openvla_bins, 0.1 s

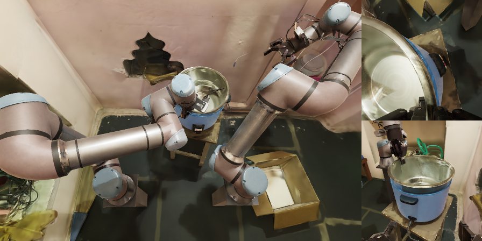R 437 -298 953, -79 46 41, -27 -86 44, 87. L 47 -51 937, 13 22 97, -47 87 -14, 8. Camera 1049, 1 -46 -89

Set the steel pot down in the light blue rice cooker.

128 128 128 128 128 128 255 128 128 127 127 127 127 62
